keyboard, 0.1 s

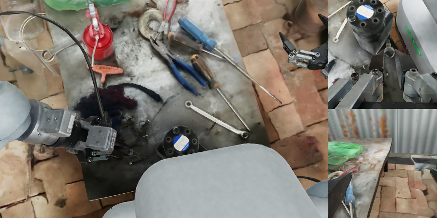R 306 842 422, -43 25 87, 90 0 44, 101. L -78 859 133, 64 76 -10, -17 1 -99, 14. Camera 1072, 0 97 25, 100 0 0

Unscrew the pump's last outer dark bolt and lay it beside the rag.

L> a5 f13 s4 k1 q4 l6 x14
